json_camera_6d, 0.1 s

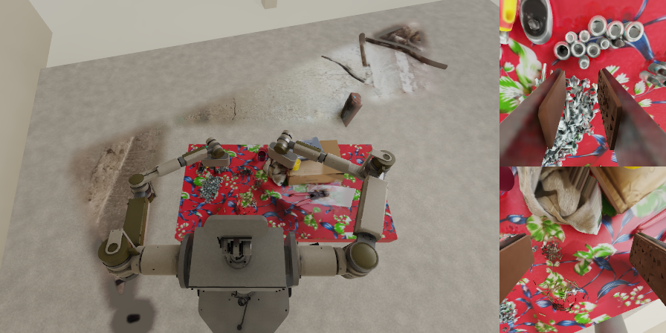R 160 4 1340, -1 47 88, 82 51 -26, 83. L -187 23 1453, 0 48 88, 100 0 0, 26. Camera 1349, 1 -48 -88
{"right": {"position": [0.160, 0.004, 1.340], "rotation": [0.567, -0.723, 0.395, 0.823, 0.505, -0.258], "gripper": 0.083}, "left": {"position": [-0.187, 0.023, 1.453], "rotation": [-0.005, -0.878, 0.479, 1.000, -0.004, 0.003], "gripper": 0.026}}

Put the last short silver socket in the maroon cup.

{"right": {"position": [0.160, 0.004, 1.340], "rotation": [0.567, -0.723, 0.395, 0.823, 0.505, -0.258], "gripper": 0.084}, "left": {"position": [-0.185, 0.030, 1.466], "rotation": [-0.005, -0.878, 0.479, 1.000, -0.004, 0.003], "gripper": 0.017}}
